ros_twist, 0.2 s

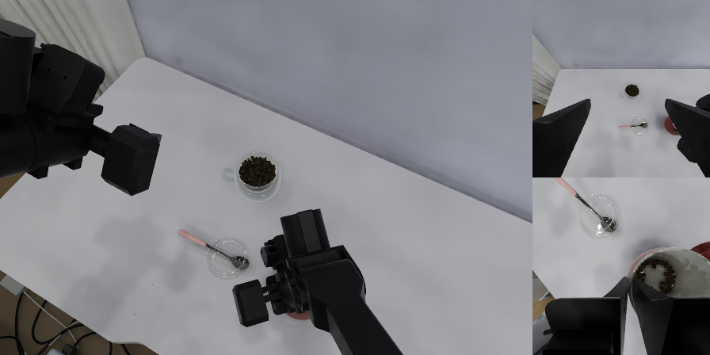R 349 68 99, 9 33 -94, 73 -66 -17, 3. L 350 294 415, 75 -2 -66, -1 -100 2, 86. Camera 162 -6 823, 44 25 -86, 49 -87 0

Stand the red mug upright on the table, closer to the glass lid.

right_twist: {linear: {x: 0.004, y: -0.005, z: -0.017}, angular: {x: 0.00, y: 0.00, z: 0.00}}
right_gripper: {position: 0.000}
left_twist: {linear: {x: 0.000, y: 0.000, z: 0.000}, angular: {x: 0.00, y: 0.00, z: 0.00}}
left_gripper: {position: 0.086}
